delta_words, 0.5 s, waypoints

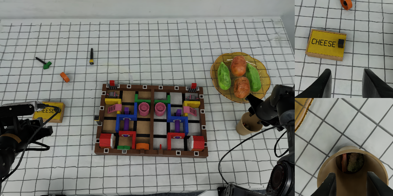R 397 749 276, 12 99 11, 62 1 -78, 28. L -311 625 209, -5 76 65, 99 -2 10, 28. Camera 866, 2 91 42, 100 -2 0

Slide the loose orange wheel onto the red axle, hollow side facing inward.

R left 49 up 85 near 29 tipaway 16 ccw 27 tipright 6 open 1 L left 11 down 11 away 140 tipnear 14 ccw 16 tipright 9 open 1
